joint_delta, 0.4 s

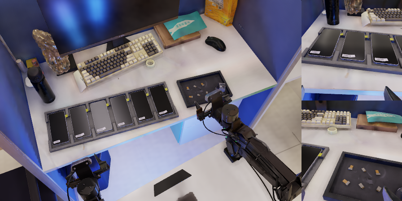R joints 7 2 2 -12 10 -1, 243 -295 124, 97 -3 -25, -1 -100 6, 88. L joints -1 0 1 -12 2 -1, 238 277 111, 96 -12 -26, -11 -99 6, 88. Camera -226 225 1209, 45 -24 -86, -48 -88 -1

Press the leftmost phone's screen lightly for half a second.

L567862552754570532464
